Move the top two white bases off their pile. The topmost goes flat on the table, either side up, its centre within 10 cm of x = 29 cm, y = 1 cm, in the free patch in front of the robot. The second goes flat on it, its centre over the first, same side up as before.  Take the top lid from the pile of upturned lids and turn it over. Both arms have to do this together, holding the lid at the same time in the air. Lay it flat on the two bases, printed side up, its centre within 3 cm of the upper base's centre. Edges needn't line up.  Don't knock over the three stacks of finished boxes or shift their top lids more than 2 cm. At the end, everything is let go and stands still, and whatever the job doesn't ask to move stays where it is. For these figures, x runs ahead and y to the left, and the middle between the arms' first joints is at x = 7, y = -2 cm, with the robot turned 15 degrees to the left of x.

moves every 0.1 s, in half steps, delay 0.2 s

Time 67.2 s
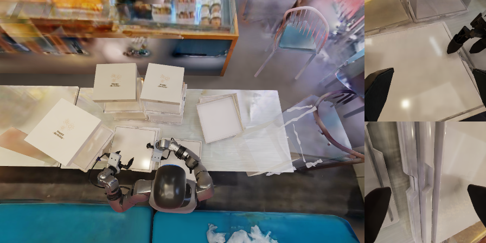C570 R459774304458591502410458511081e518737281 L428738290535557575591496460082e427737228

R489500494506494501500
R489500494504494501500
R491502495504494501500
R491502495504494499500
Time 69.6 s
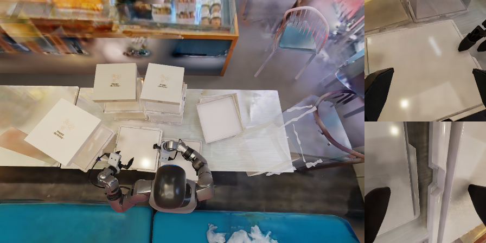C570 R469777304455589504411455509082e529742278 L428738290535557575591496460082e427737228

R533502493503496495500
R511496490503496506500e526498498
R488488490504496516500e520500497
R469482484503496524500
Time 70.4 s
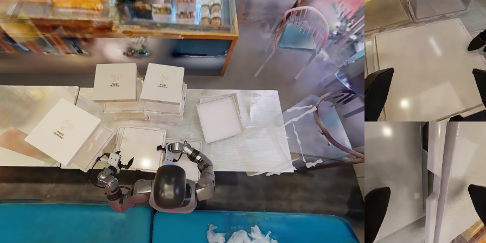C570 R472776302446584504416446508082e536744275 L428738290535557575591496460082e427737228

R470478502509498547494
R470478502509496547495
R472480500509498547500
R474482500509498547500
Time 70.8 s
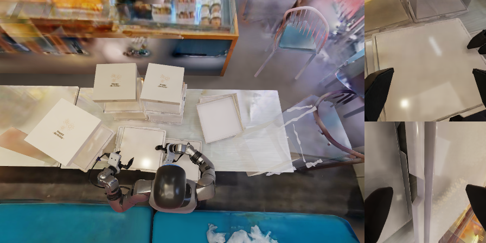C570 R468774303426566507434425507076e539745272 L428738290535557575591496460082e427737228

R474482500509498547500
R476482501509496545500
R478482499507496546500
R479482495506496544500
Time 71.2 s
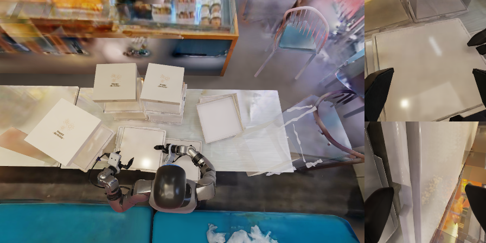C570 R464772304411544510457410504075e539747270 L428738290535557575591496460082e427737228

R480486491506496544500
R486490490504496528482
R488492490502496514482
R490488489503496506474
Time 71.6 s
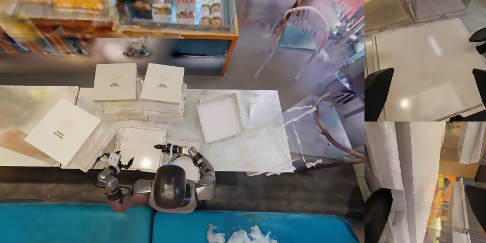C570 R463771304403522511479402502067e538747269 L428738290535557575591496460082e427737228

R490488489503496504482
R490488489503494504460
R491490491502494502460
R491490493502496502471
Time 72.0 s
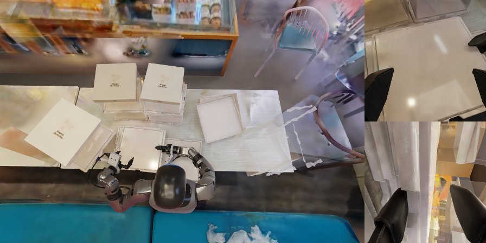C570 R463770304403520511480402502029e538748269 L428738290535557575591496460082e427737228

R493500493501496496483
R493502493501496496483
R495504493499496496483
R497492492500496502490
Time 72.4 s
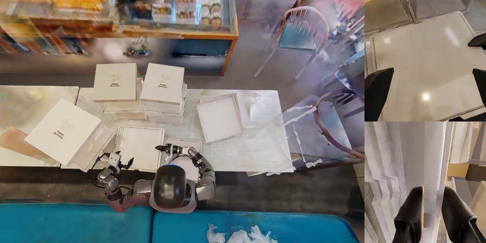C570 R462768304402517511483401501017e538747269 L428738290535557575591496460082e427737228

R501480492501496508490
R503462490502496514490
R505452491502496514485
R499456492502498512485
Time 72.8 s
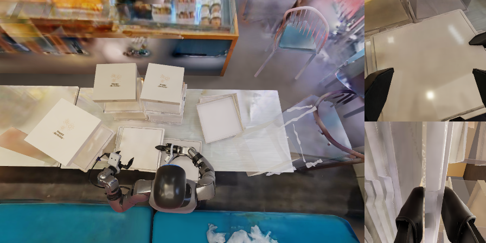C570 R463766304402514511486401501015e539747269 L428738290535557575591496460082e427737228

R493462495504498512485
R491476493503496510490
R491482495503496508490
R491482495501496506490
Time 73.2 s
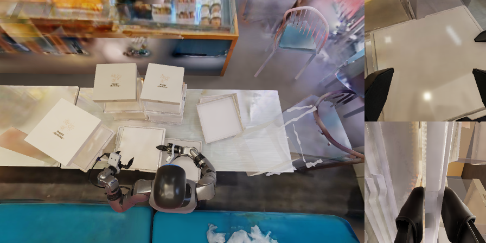C570 R464763304401512511488401501015e540748268 L428738290535557575591496460082e427737228

R491484493503496506490
R491484493503496506490
R491482493503498506490
R491484493503498506490
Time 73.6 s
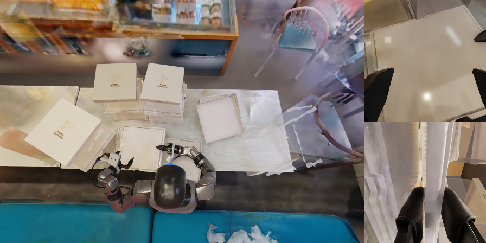C570 R464763304401512511488401501015e540748268 L428738290535557575591496460082e427737228

R491482495503496506490
R492484497503496506490
R491484495503496506490
R491484493501498506490
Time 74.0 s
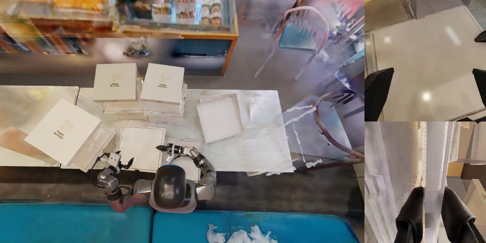C570 R464763304401512511488401501015e540748268 L428738290535557575591496460082e427737228

R491482493503496506490
R491482493503496506490
R491482493503496508490
R491482495503498508490
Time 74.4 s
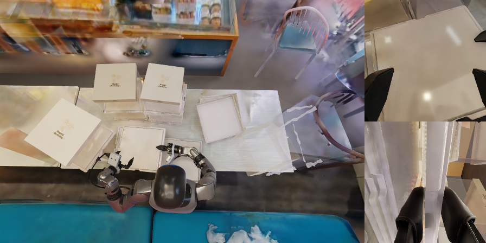C570 R464763304401512511488401501015e540748268 L428738290535557575591496460082e427737228

R491482495503498506490
R491484493503496506490
R491484493503496506490
R491484495501496506490
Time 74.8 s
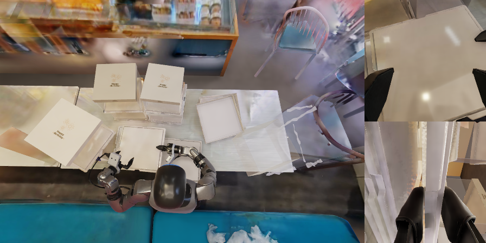C570 R464763303401512511488401501015e540748268 L428738290535557575591496460082e427737228

R491486495503498506490
R491484495503498506490
R491482495503496506490
R491482493503496506490
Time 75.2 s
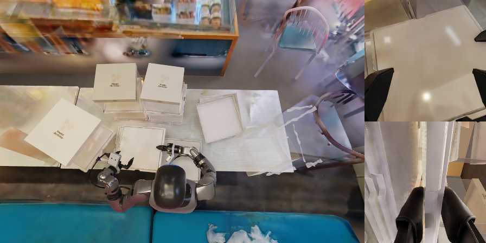C570 R464763304401512511488401501015e540748268 L428738290535557575591496460082e427737228

R491484493503496506490
R491484495503498506490
R491484495501496506490
R503484492503496506490
R515482490501496506490
R523478489503498508490
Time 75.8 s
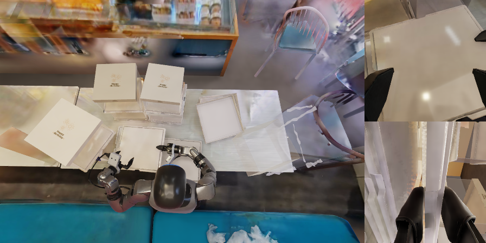C570 R464763304401512511488401501015e541747268 L428738290535557575591496460082e427737228

R522474487501496508490
R522476487501496508490
R522476487501496508490
R525478488501496508490
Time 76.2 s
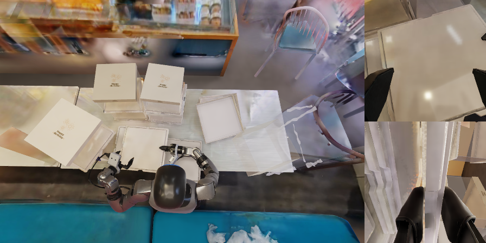C570 R470763303401513511487401501015e545747266 L428738290535557575591496460082e427737228

R519476489503496510490
R517476490503496510490
R518478487501498508490
R525480488501498508490
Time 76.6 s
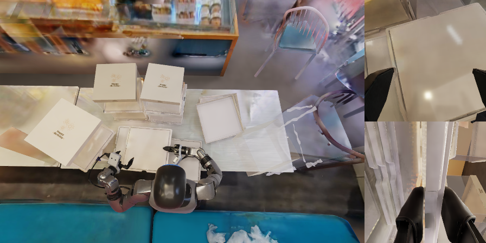C570 R475762302401512511488401501015e549746265 L428738290535557575591496460082e427737228

R525478488501498508490
R525478490503496508490
R525478488501496508490
R525478488501498508490
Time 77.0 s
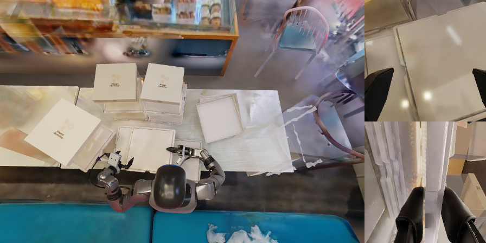C570 R481762300401513511487401501015e553745263 L428738290535557575591496460082e427737228

R519478489501498508490
R519478491503498508490
R521480491501496508490
R527482488501498508490
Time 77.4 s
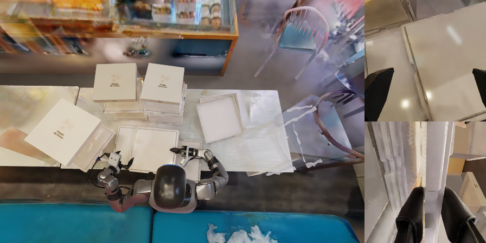C570 R486761299401512511488401501015e557743261 L428738290535557575591496460082e427737228

R527482488501498508490
R527484490501498508490
R525484490503496506490
R527486490
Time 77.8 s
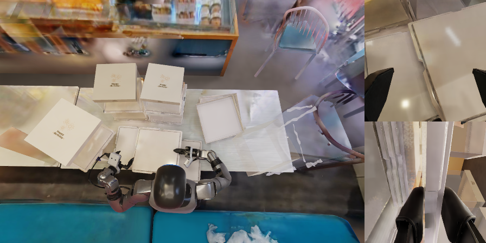C570 R491760298401511512489401501015e560741259 L428738290535557575591496460082e427737228

R523490491
R523488491
R525488488501498506490
R529488488
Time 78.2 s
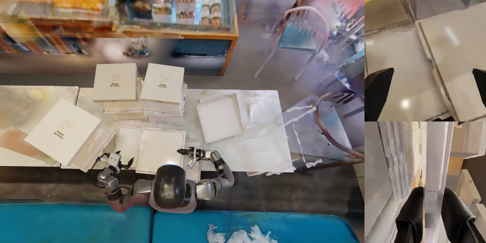C570 R496760297401511511489401501015e563739258 L428738290535557575591496460082e427737228

R529490490
R529488490
R529490490
R531492489
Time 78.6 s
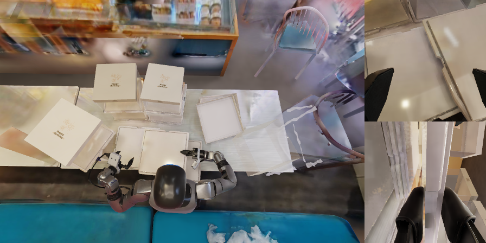C570 R502759296401510511490401501015e565737256 L428738290535557575591496460082e427737228

R523492493
R525494490
R527494490
R531498489
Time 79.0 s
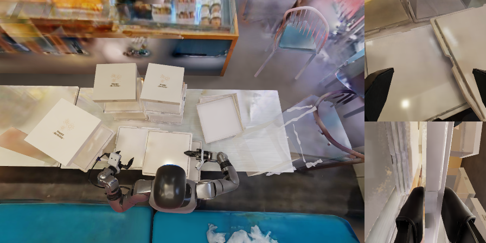C570 R507759294401510511490400501015e567734255 L428738290535557575591496460082e427737228

R531496489502500502490
R531498489
R531498489
R531498491
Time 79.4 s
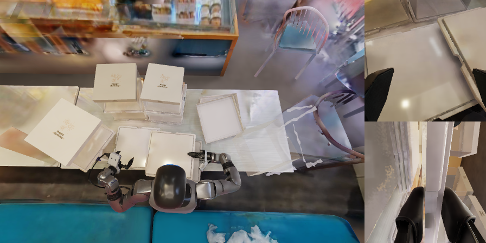C570 R512759292401510511490401501015e569732254 L428738290535557575591496460082e427737228

R527498492
R525504492500500498490
R523512491499500496490
R525518490499500494490
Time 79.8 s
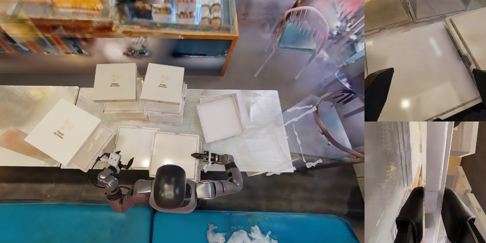C570 R517760291401510511490401500015e570730253 L428738290535557575591496460082e427737228

R527520488499498494490
R527520488499498494490
R527520488499498494490
R519514491
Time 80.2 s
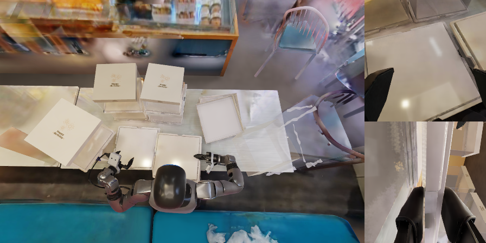C570 R522763290402514511486401501015e570730252 L428738290535557575591496460082e427737228

R513518494499500494490
R509524495499500492490
R508530497499500490490
R505532495499498490490
